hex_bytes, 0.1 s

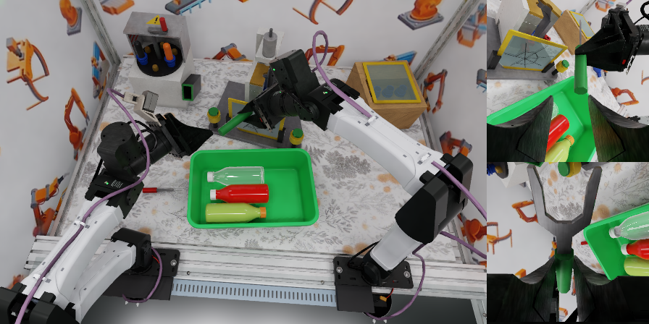R 13 597 457, -50 71 50, 49 70 -52, 20. L -92 588 397, 70 6 71, 55 -68 -49, 42. Camera 850, 1 88 47, 100 -1 0

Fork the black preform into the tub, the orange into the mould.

800800800800800800F2F7D881480A7F87FC7EB8D2
